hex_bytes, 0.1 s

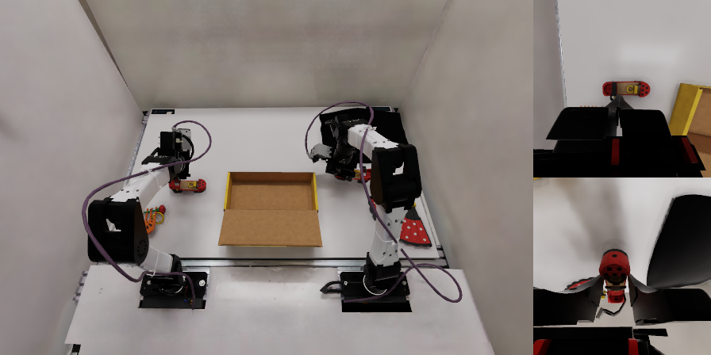R 282 888 592, 3 100 8, 21 -9 97, 43. L -322 832 565, -20 76 62, 98 20 7, 0. Camera 946, -2 84 54, 100 2 0

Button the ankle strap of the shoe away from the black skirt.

802806805800800800E177F77FF8048007F9803FFF
